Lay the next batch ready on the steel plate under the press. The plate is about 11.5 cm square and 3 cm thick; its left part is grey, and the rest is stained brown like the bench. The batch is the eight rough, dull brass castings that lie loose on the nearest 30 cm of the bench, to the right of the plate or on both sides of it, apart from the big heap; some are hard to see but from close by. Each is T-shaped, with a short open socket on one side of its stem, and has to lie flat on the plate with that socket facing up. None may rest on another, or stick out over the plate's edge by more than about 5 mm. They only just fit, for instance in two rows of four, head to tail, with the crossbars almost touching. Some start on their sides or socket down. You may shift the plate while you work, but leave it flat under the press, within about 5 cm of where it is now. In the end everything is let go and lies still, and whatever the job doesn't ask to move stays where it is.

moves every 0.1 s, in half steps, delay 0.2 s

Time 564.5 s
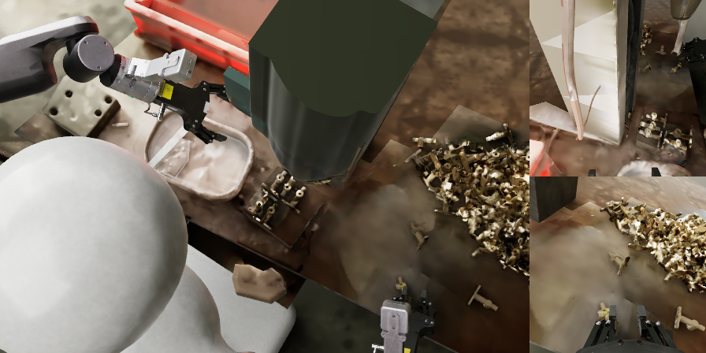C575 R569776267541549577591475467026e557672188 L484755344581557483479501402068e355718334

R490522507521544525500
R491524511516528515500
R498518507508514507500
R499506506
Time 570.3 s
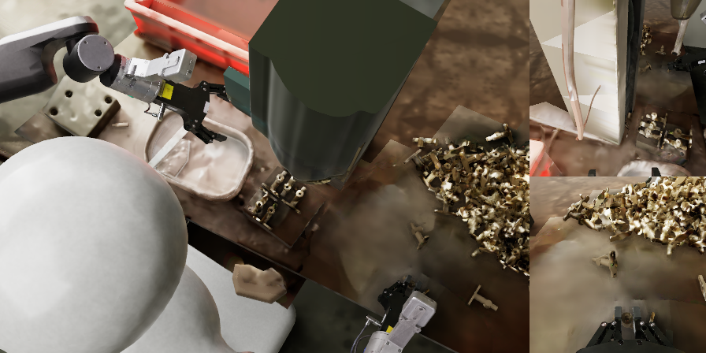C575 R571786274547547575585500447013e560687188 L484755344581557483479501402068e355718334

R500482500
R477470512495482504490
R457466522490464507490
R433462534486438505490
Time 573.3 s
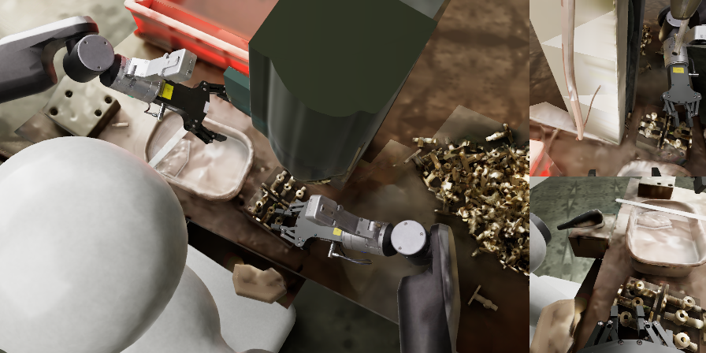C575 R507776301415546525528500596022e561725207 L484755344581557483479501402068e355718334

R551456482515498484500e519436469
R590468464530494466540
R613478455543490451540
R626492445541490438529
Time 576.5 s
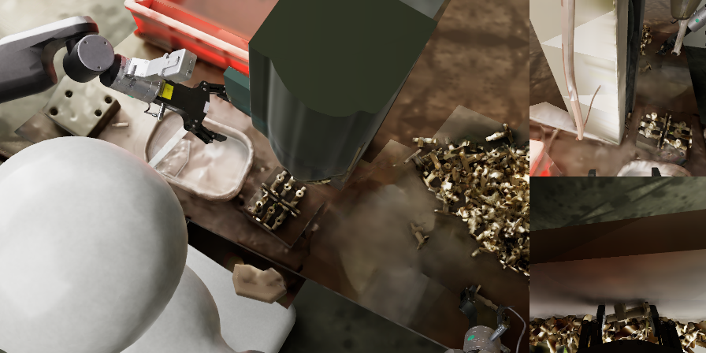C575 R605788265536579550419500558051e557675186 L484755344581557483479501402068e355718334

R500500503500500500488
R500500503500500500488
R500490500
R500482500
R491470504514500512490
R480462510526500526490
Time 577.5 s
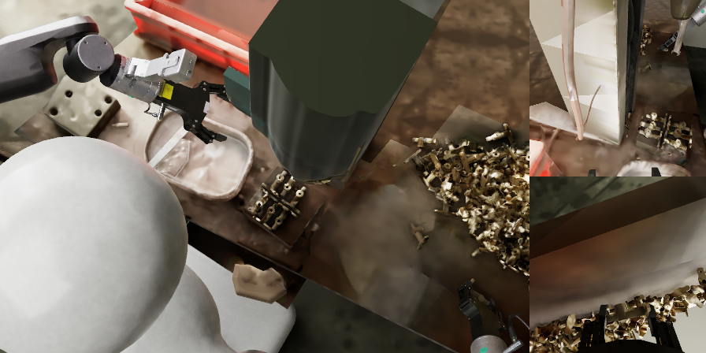C575 R599781267515572568425464555049e555672185 L484755344581557483479501402068e355718334

R455490510520524585490
R450494509508530586490
R445496510497536584490e509506513
R444500509487540581490e508492514
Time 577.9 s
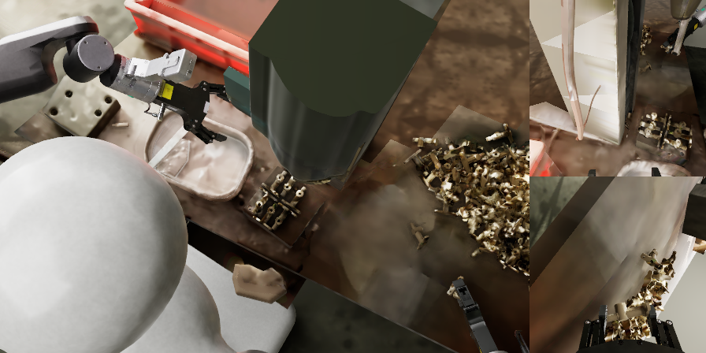C575 R588777269484555582480417552049e558678186 L484755344581557483479501402068e355718334

R436504504488544578490
R435504506489548577490
R434508504496546580490
R436508504505548578490
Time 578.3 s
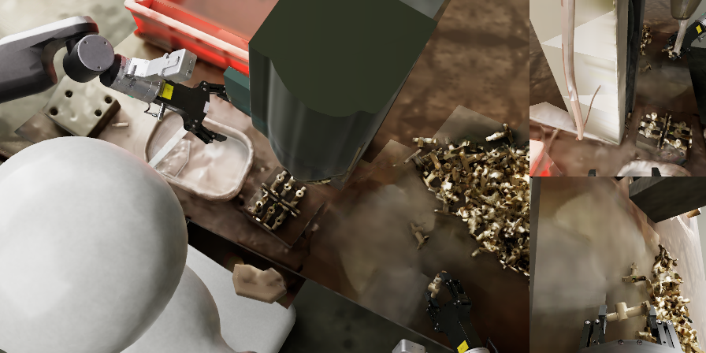C575 R578777271481551584540426554049e559678188 L484755344581557483479501402068e355718334

R438516503516542580490
R436518504529534580490
R449524505534526574490
R463524497536518563490
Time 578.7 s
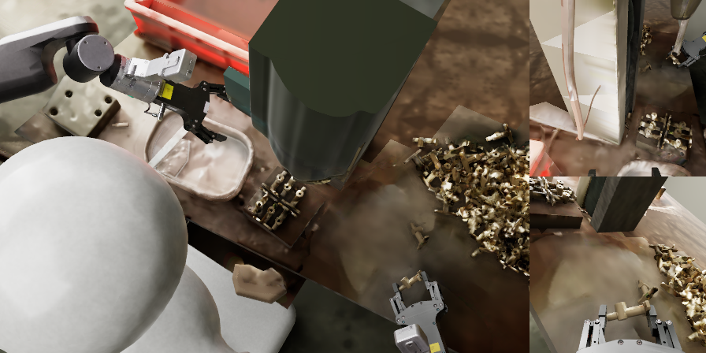C575 R567778273485532594588462527049e560683189 L484755344581557483479501402068e355718334

R474518502522508533490
R479522491521506529490e437602434
R481534481521508532490e418618431
R496534478513510521490e433586450
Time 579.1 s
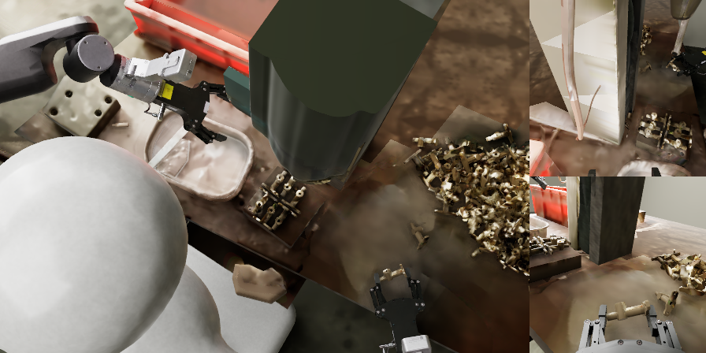C575 R559780277485509598598489516049e558701186 L484755344581557483479501402068e355718334

R503520490505508506490
R506504501
hold
R502498503
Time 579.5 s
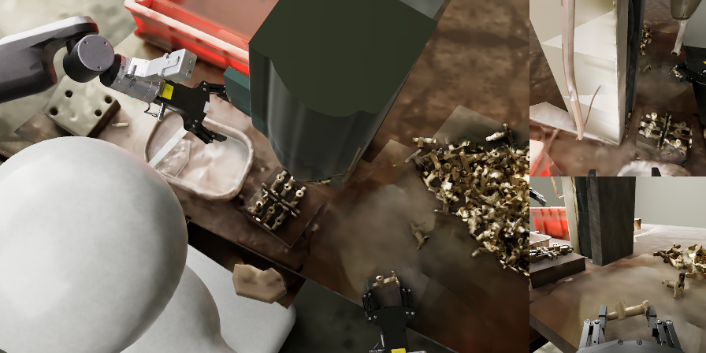C575 R557785274488500599599500512049e549715178 L484755344581557483479501402068e355718334

R502498503
R502496503
hold
hold
hold
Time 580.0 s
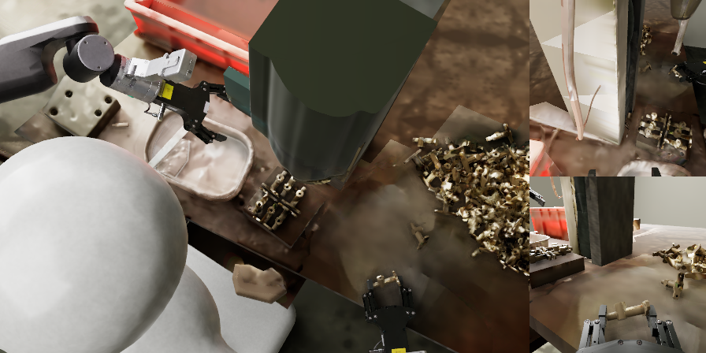C575 R558785274489500599599500511049e548716178 L484755344581557483479501402068e355718334

hold
R500500500500500500514
R500500500500500500513
R500500500500500500510
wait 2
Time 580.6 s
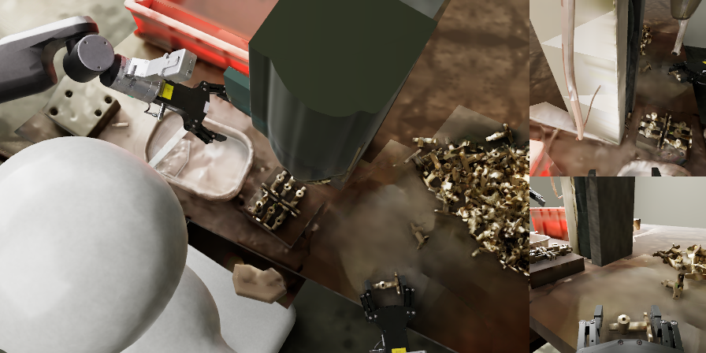C575 R558785274488500599599500512060e549715178 L484755344581557483479501402068e355718334

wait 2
R502494486
R504488475
R499472468484502499500
R497456465470504497500e557354530
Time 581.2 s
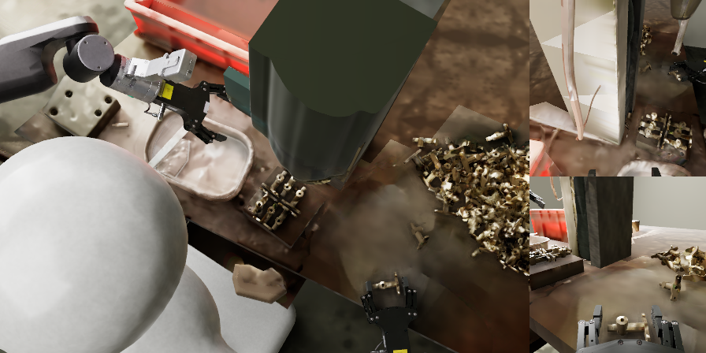C575 R558784273489499599599500511061e549713178 L484755344581557483479501402068e355718334

R480470473446502497464
R477486475423508499464e311436346
R496494471424512494476e317456361
R520502463431512486493e355462403
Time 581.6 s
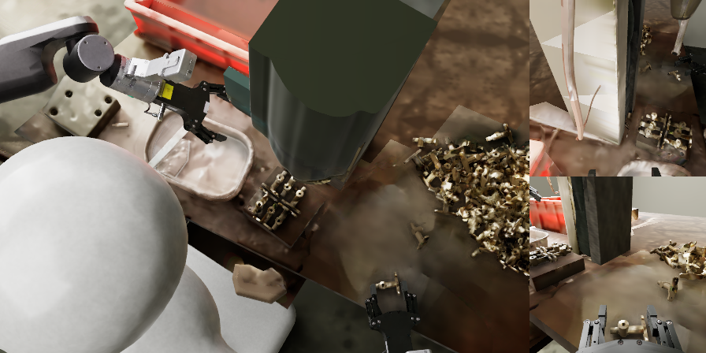C575 R555780272490518598599504510031e547699173 L484755344581557483479501402068e355718334

R526502461452510485500e409472447
R516494478482506493500e460486480
R502498493
hold
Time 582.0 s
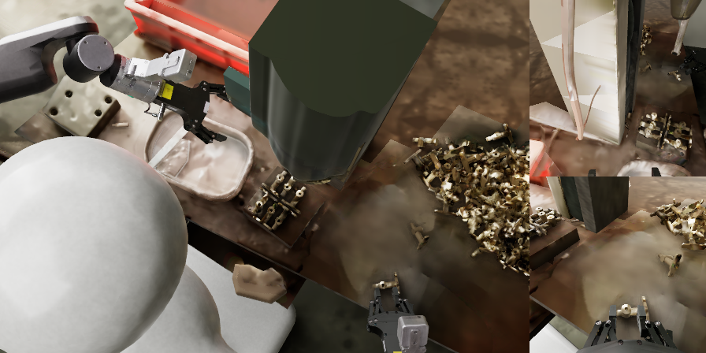C575 R557781268496546589600500504025e530696160 L484755344581557483479501402068e355718334

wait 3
R498512511498510501500
R497522527498522501500
R492520526500512500500e478546494
R493512520e471552494
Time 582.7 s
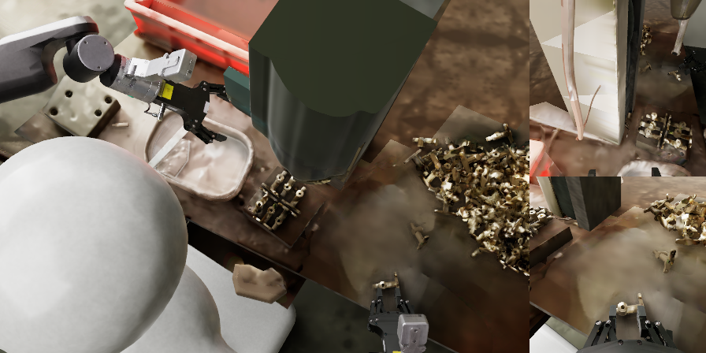C575 R558783270505548588600500495025e528698160 L484755344581557483479501402068e355718334

R507506517
R505508514
R504506505502500499481e490520500
R501502502500500500481e486516498
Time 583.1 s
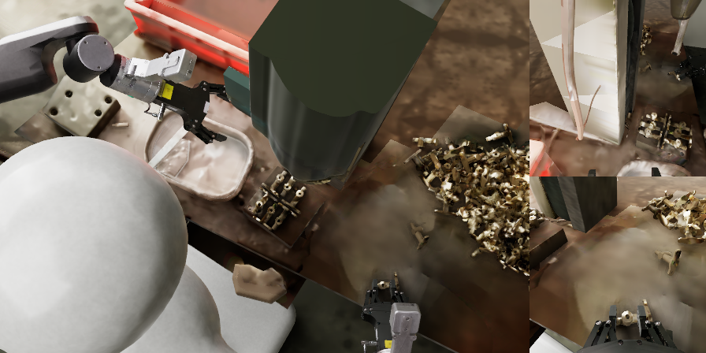C575 R557785273505547588600500495025e525704159 L484755344581557483479501402068e355718334

R504502499500502500490
R502502499500500500494
R502502499500500500494
R502502499500500500494
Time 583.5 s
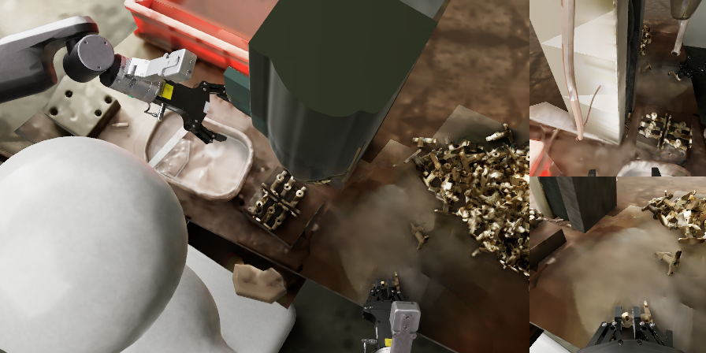C575 R557785273505547588600500495013e524706159 L484755344581557483479501402068e355718334

R500492500
R500484500
R483474517500492500490e482510496
R468472534497484500490e493516500
R452462560499470498490
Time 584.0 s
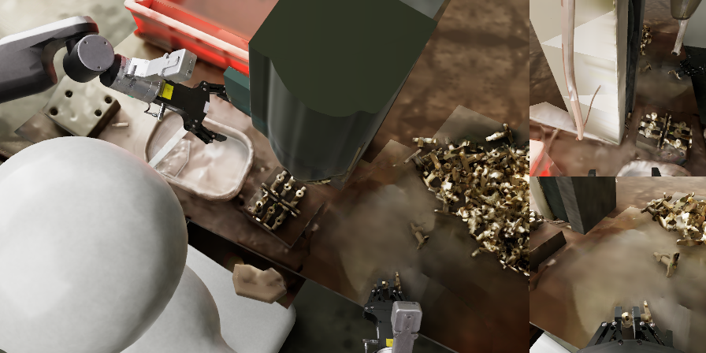C575 R557784274503548588600500496013e524706159 L484755344581557483479501402068e355718334

R434462576499456498490
R425462584499450498490
R421464585500448500490e604500565
R421464585503446500490e617484588
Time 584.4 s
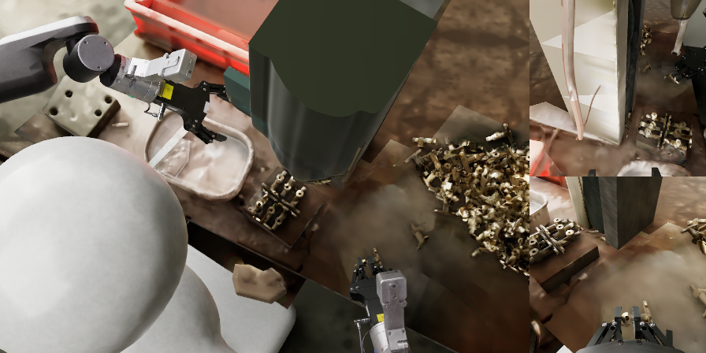C575 R546778285483550585598501519013e533707164 L484755344581557483479501402068e355718334

R427466586504448499490
R434474576503452498490
R444484563504456495490
R450508544499466496490e558416664
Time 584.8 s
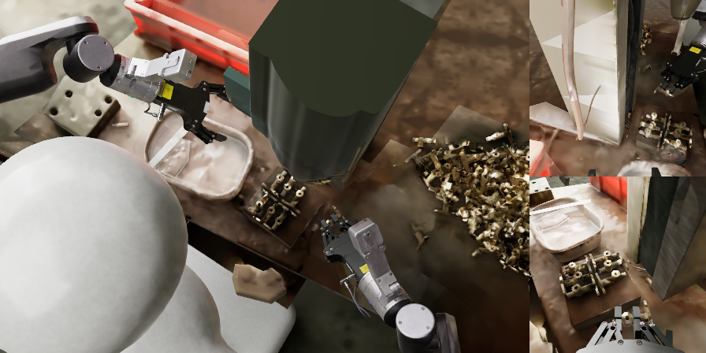C575 R529771302454547575586502552013e556700184 L484755344581557483479501402068e355718334

R455524523496476498490e522488591
R480516507498492501490
R491506501
hold
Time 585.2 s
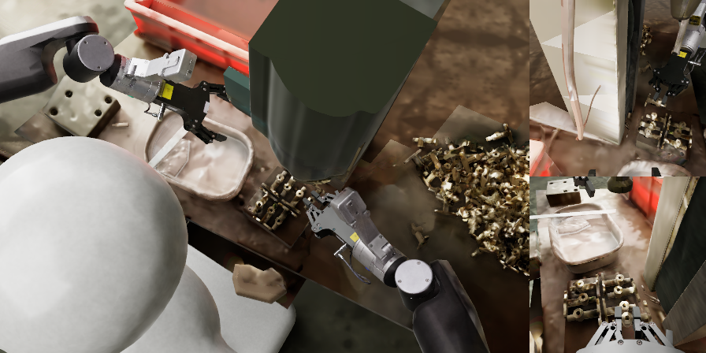C575 R521771311441547565574500567013e569683212 L484755344581557483479501402068e355718334

hold
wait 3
R497512502499498498490
R497528502
R500530500
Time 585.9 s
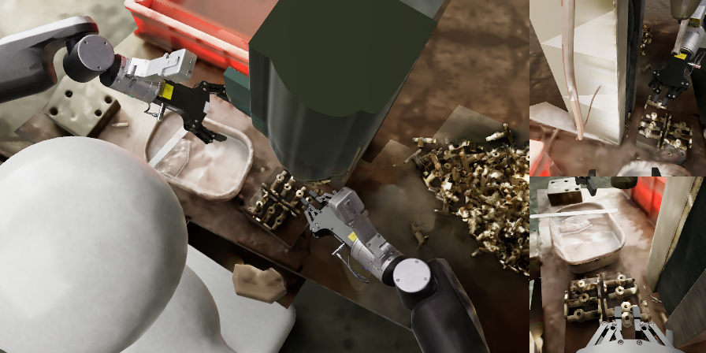C575 R521772311440547565574499568013e570684214 L484755344581557483479501402068e355718334

R500526497e504520505
R502514499497500500514e501518494
R503508498498500501510
R506490495500500500507
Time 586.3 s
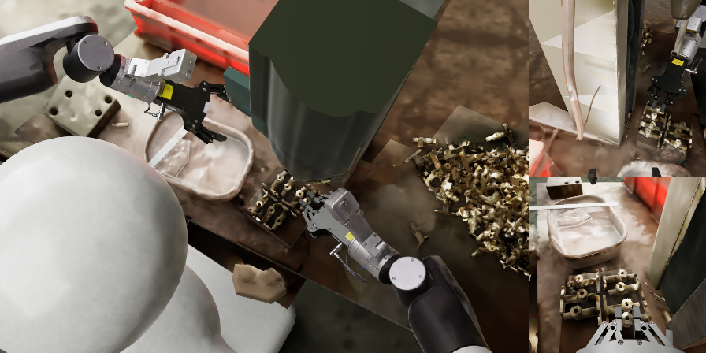C575 R520777311440548564573500568014e570685216 L484755344581557483479501402068e355718334

R509478491
R531466485500504500500
R553466478499508498500
R590474474498514497500
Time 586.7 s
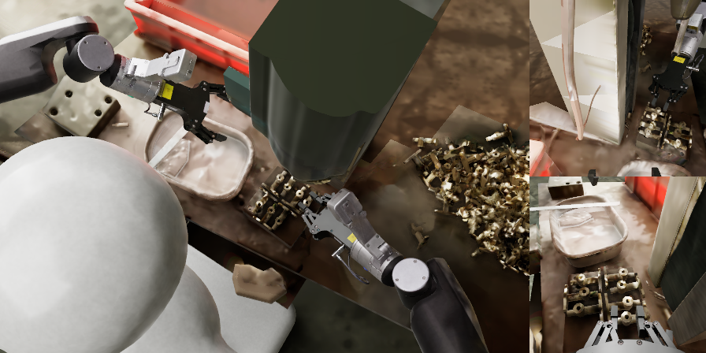C575 R522774309440548564573500569022e569686211 L484755344581557483479501402068e355718334

R612482467498518497500
R626492465496522495500e459550411
R626496465495524496500
R624510459495524496500
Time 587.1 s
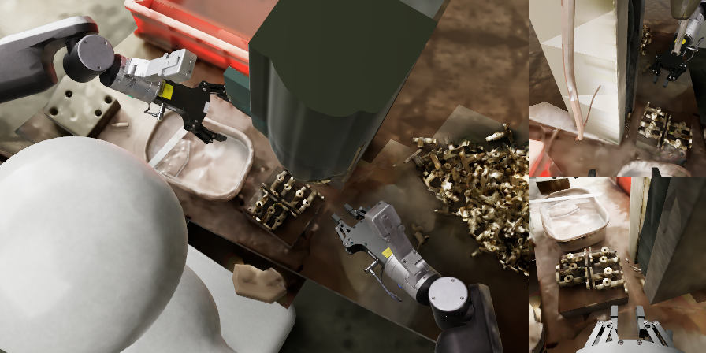C575 R539770303446552567578500562022e564690195 L484755344581557483479501402068e355718334

R621514459495522496500
R613514465495520496500
R603514472496518498500
R574520483499512498500
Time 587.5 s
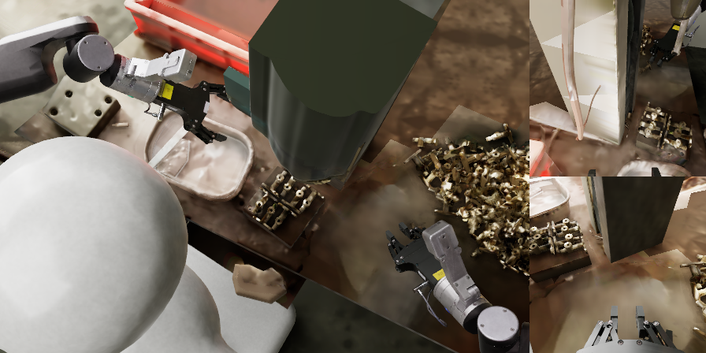C575 R564772295458556572587500550022e559696186 L484755344581557483479501402068e355718334

R547528490496508498500
R521522492
R506508495
hold
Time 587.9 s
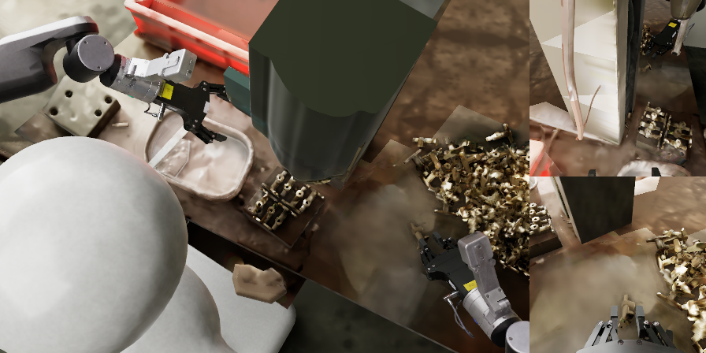C575 R577775292465557574590500543022e561694189 L484755344581557483479501402068e355718334

hold
R499514508
R496526518
R493530515
R491526509
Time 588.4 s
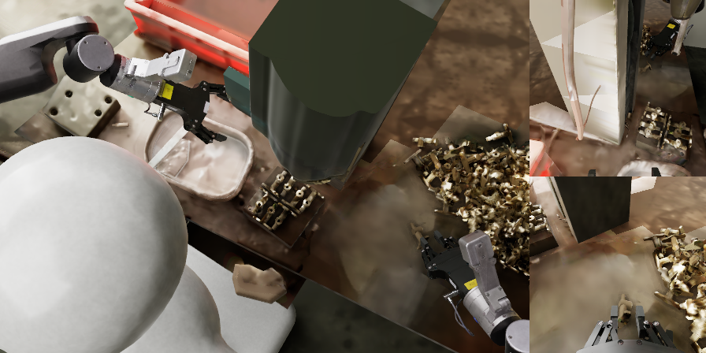C575 R577777294466557575591500542022e563693192 L484755344581557483479501402068e355718334

R482514499
R473504490
R467498489
R468498494
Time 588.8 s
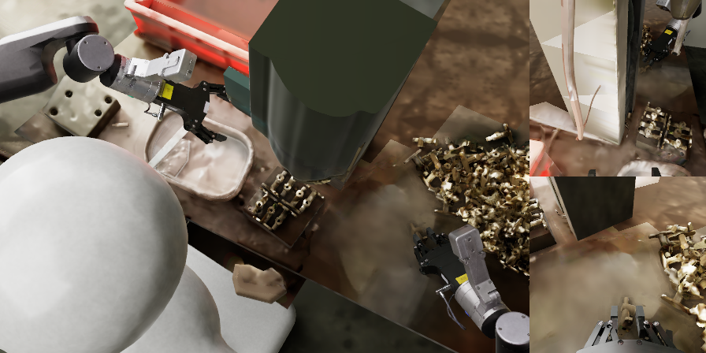C575 R575781295465558573590500543022e564691195 L484755344581557483479501402068e355718334

R472502496
R476506495
R489490498498490497500
R501474502495478494500
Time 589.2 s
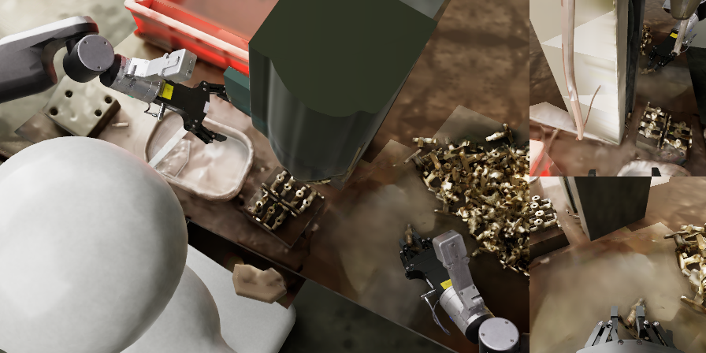C575 R569781293465558574591500542022e562694190 L484755344581557483479501402068e355718334

R521470515492458489500
R526480516485442483500
R527496517483436483500
R523506515486436488500
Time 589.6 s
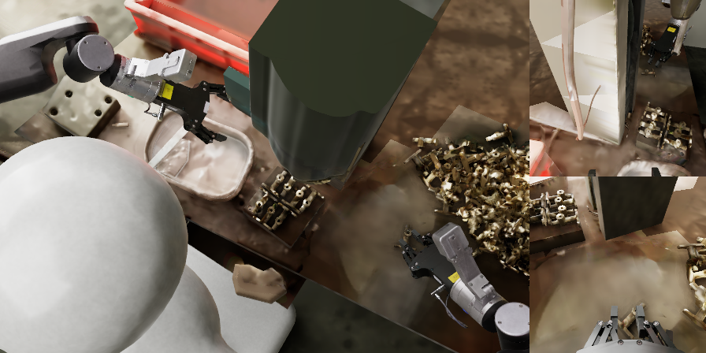C575 R569777293453563561578498562022e565690198 L484755344581557483479501402068e355718334

R517520513489452491500
R510530510492468496500
R504520502496484498500
R500510500
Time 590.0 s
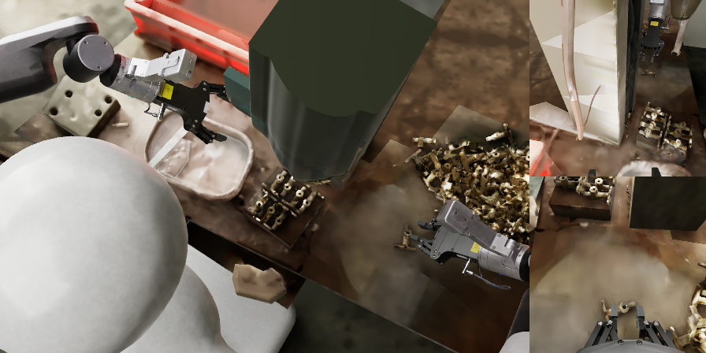C575 R573778296438571532546499589022e571685225 L484755344581557483479501402068e355718334

hold
hold
hold
hold
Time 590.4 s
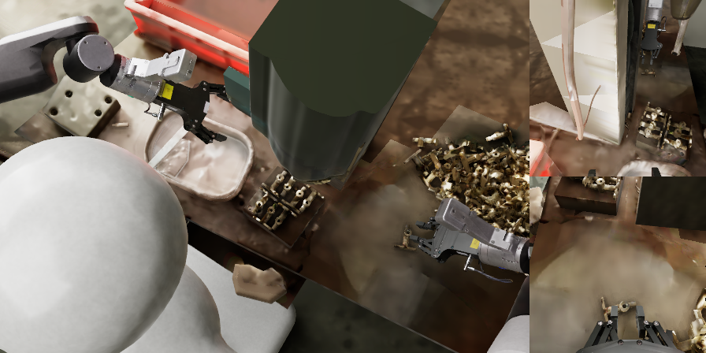C575 R573780296438572531544500590022e571687228 L484755344581557483479501402068e355718334

R490516503500510500500
R478530507500518500500
R477526502500510503500
R485516503
R491514504
R494512505
